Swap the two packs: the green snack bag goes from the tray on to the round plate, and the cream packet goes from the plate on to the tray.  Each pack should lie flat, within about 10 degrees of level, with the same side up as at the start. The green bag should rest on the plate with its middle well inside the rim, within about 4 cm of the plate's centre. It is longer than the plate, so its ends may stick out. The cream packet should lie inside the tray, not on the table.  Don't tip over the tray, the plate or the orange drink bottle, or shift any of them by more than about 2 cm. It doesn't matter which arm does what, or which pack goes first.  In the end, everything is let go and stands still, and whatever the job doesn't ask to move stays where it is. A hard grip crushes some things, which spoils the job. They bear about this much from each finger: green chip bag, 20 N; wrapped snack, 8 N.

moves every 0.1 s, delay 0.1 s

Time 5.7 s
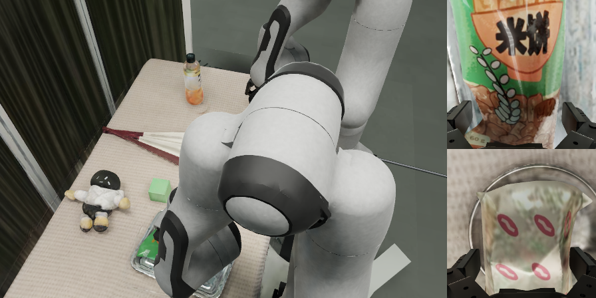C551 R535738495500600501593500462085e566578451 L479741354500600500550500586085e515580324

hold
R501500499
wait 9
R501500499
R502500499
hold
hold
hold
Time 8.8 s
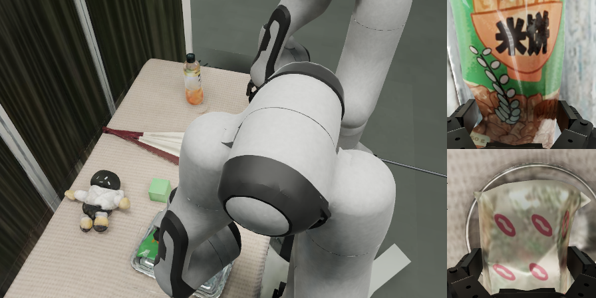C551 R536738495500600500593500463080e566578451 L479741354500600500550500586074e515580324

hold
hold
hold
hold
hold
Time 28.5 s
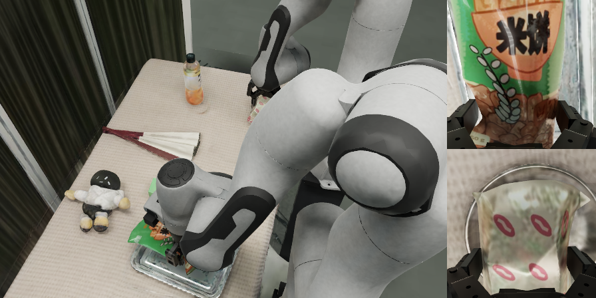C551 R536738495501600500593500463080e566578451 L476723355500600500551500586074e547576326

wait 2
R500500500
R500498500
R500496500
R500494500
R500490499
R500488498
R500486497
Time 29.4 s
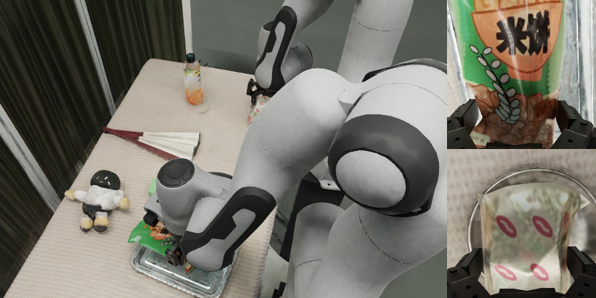C551 R536737496501600502593500463080e568578451 L476723355500600500551500586074e547576326

R501486497497501501500
R502488498497501501500
R503491499
R504494498
R505496498
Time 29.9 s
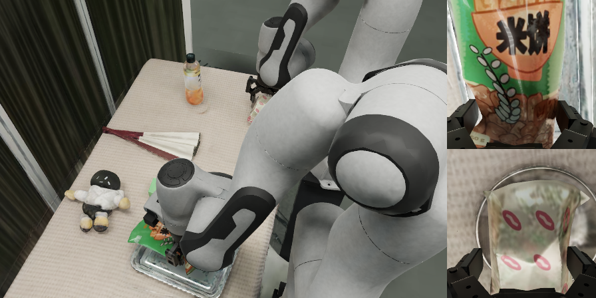C551 R535734495499600502593502463080e573577449 L476723355500600500551500586074e547576326

R505497498
R505497499
R503497500
R501497501
R500498501
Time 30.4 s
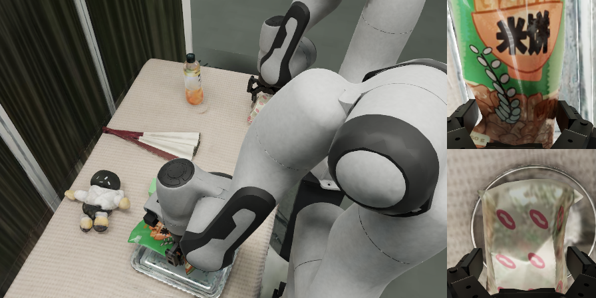C551 R536733495500600500592500462080e575577449 L476723355500600500551500586074e547576326

hold
hold
hold
hold
R501504501501499502505
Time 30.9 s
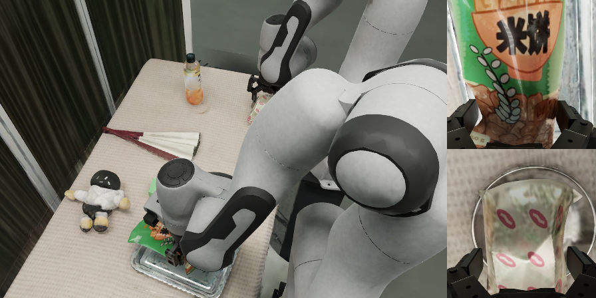C551 R536733495499600500593500462080e576577448 L476723355500600500551500586074e547576326

R501508501502499504505
R501510501503500505500
R501513501504500505500
R503514501504500502500
R504513504504500500500
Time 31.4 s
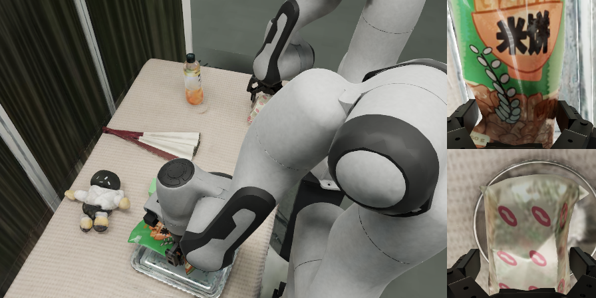C551 R535734494493600499592506462085e573577448 L476723355500600500551500586074e547576326

R505512506505500499500
R504510509505500498500
R504509511505500497500
R505508511504500497500
R506506511504501497500
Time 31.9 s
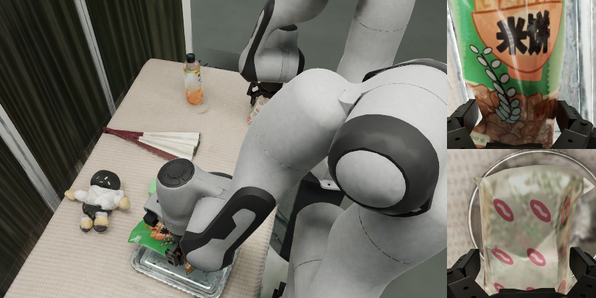C551 R535737492491600499593508463085e565578448 L476723355500600500551500586074e547576326

R506505511504501497500
R506504510504501497500
R506503509504501497500
R506503509504502497500
R505503507503501497500
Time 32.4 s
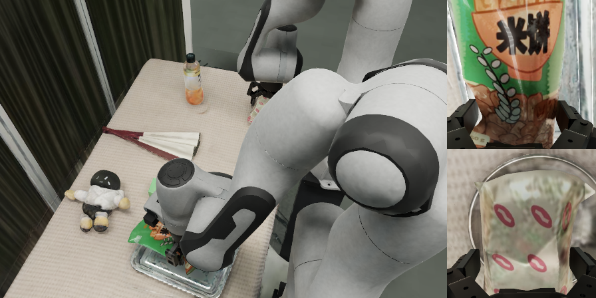C551 R536737494492600501593508464085e563579448 L476723355500600500551500586074e547576326

R503503505
R501502502
hold
hold
R499499499
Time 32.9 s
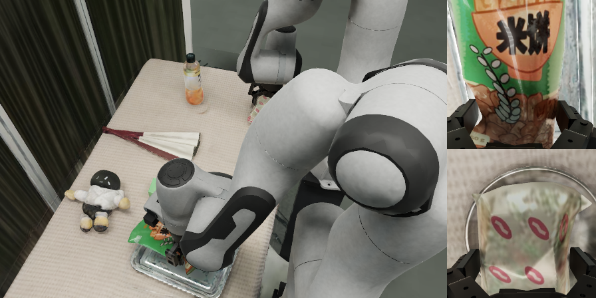C551 R537738495494600503593506464085e561579449 L476723355500600500551500586074e547576326

hold
hold
hold
hold
hold
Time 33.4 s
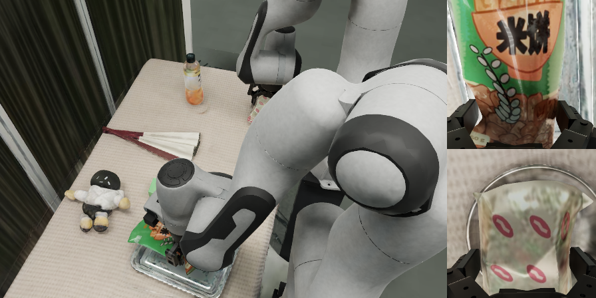C551 R537738495494600503593506463085e561579449 L476723355500600500551500586074e547576326

hold
R500499498
R500499498
R500499497
R500499497
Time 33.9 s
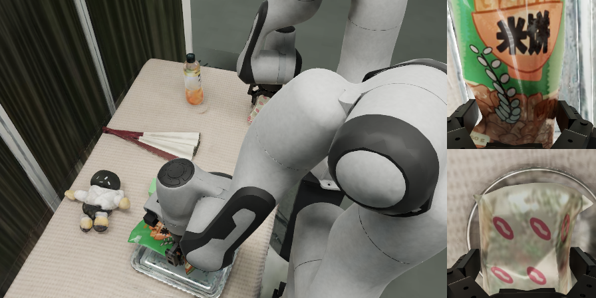C551 R537738496495600503593506463085e561579449 L476723355500600500551500586074e547576326

R500499497
R500499498
hold
hold
hold
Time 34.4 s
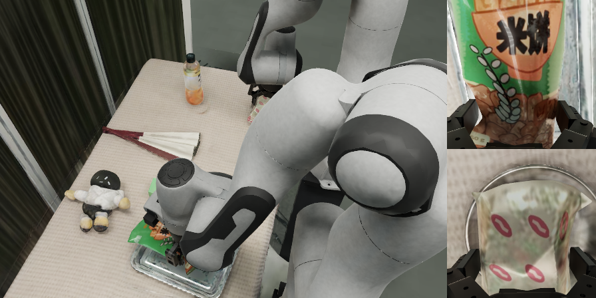C551 R537738495494600503593506463085e561579449 L476723355500600500551500586074e547576326

hold
hold
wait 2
R500500500500500500495
R500500500500500500495
hold
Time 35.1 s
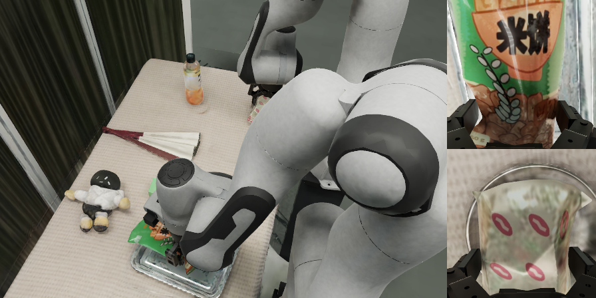C551 R537738495494600503593507463081e562579449 L476723355500600500551500586074e547576326

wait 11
R500499500
R500498500
R500495500
R500493500
R499490499
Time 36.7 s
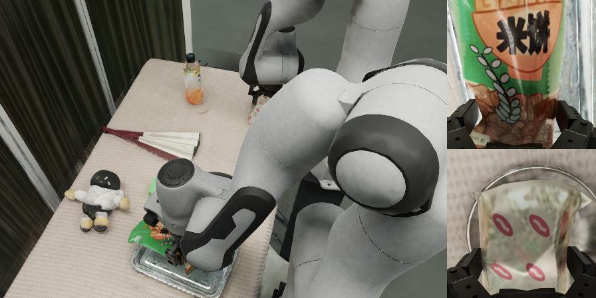C551 R537738496495600503593506464080e563579449 L476723355500600500551500586074e547576326

R498487498
R498487498
R499487499500502502500
R499490499499502502500
R499493498
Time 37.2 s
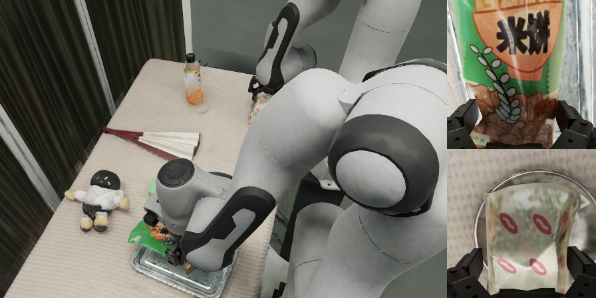C551 R537734496494600504593507464080e572577449 L476723355500600500551500586074e547576326

R499497497
R499499496
R499500496
R499500497
R499499498
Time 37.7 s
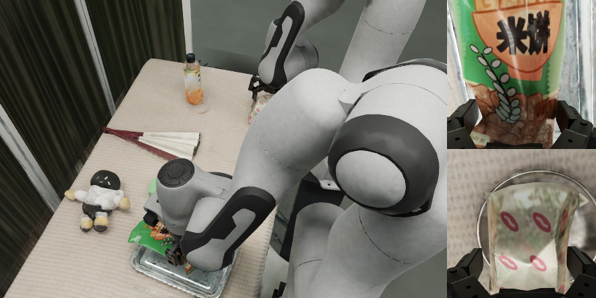C551 R536733496493600504593507463080e575577448 L476723355500600500551500586074e547576326

hold
hold
hold
hold
hold
